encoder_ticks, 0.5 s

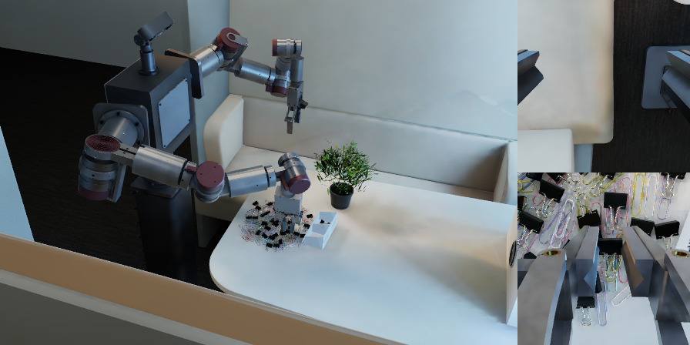R joints -15 85 39 -32 69 86 -59, 455 -66 38, -7 28 -96, 100 9 -4, 17. L joints 36 48 -65 -114 -80 130 -68, 311 463 109, -1 -1 -100, -2 -100 1, 82. Camera 858 -1477 1267, -28 78 -56, 94 34 0
1876,3020,2489,1685,2836,3026,1381,17,2460,2590,1306,746,1135,3526,1271,82

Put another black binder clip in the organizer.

1911,3020,2499,1680,2834,3039,1400,3,2459,2593,1310,746,1138,3525,1269,82
